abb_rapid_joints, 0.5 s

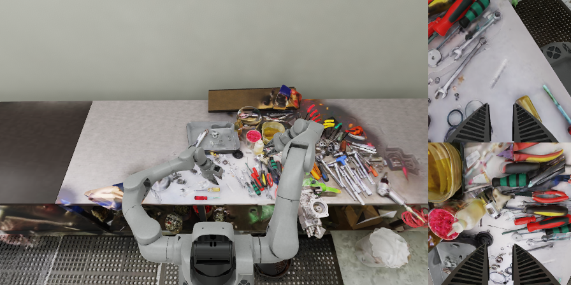R joints 77 -8 149 -76 -76 -48 -47, 585 -309 217, 16 35 -92, -98 -5 -19, 36. L joints -14 38 81 -101 -5 31 -67, 460 -17 59, -6 -36 -93, -90 41 -10, 34. Camera -126 -15 1429, 53 2 -84, 1 -100 -2
T_ROB_R: MoveAbsJ [76.8,-7.8,149.3,-76.3,-75.8,-48.4,-47.3], vmax, fine, tool0;
T_ROB_R: g_MoveTo 35.9;
T_ROB_L: MoveAbsJ [-14.4,38.4,81.0,-101.3,-5.1,31.3,-66.8], vmax, fine, tool0;
T_ROB_L: g_MoveTo 33.9;

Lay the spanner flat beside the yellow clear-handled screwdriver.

T_ROB_R: g_MoveTo 37.0;
T_ROB_L: MoveAbsJ [-27.6,18.3,94.4,-84.6,0.7,22.2,-71.6], vmax, fine, tool0;
T_ROB_L: g_MoveTo 35.1;
